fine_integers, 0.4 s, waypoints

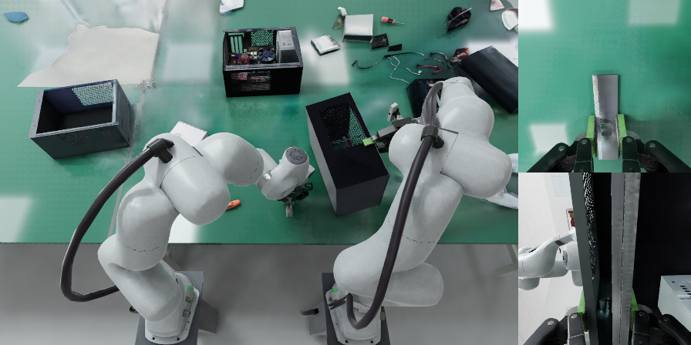R 439 -345 278, -20 96 -18, 4 -18 -98, 44. L 351 -102 14, 0 0 -100, 3 -100 0, 25. Camera -156 -6 1169, 48 2 -88, 1 -100 -1
43881,-34474,27842,-17464,-1777,1492,4397,35080,-10189,1362,31409,412,71,2522

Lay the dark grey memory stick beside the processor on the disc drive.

43620,-34437,27384,-17717,-1947,1603,399,42404,2238,9067,31410,-1399,43,20
